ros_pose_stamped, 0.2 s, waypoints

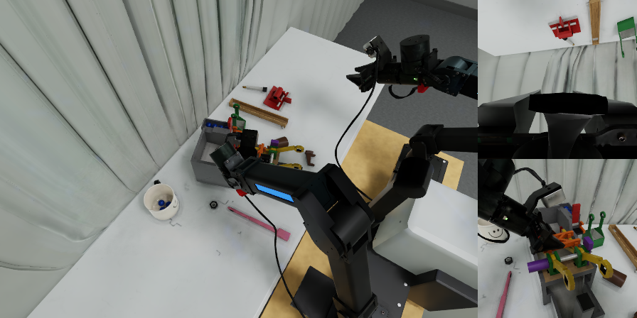R 282 -318 274, 83 -16 -53, 21 98 2, 45. L 418 27 136, 21 -74 -64, 93 35 -11, 48. Camera 192 420 874, 30 -42 -86, -83 -56 -1
right_pose: {position: {x: 0.2818, y: -0.3175, z: 0.2742}, orientation: {x: 0.098, y: 0.870, z: -0.041, w: 0.481}}
right_gripper: {position: 0.0453}
left_pose: {position: {x: 0.4176, y: 0.0272, z: 0.1361}, orientation: {x: 0.495, y: 0.759, z: -0.280, w: 0.318}}
left_gripper: {position: 0.0477}

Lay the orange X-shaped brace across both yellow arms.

right_pose: {position: {x: 0.2820, y: -0.3175, z: 0.2741}, orientation: {x: 0.098, y: 0.870, z: -0.041, w: 0.481}}
right_gripper: {position: 0.0452}
left_gripper: {position: 0.0047}
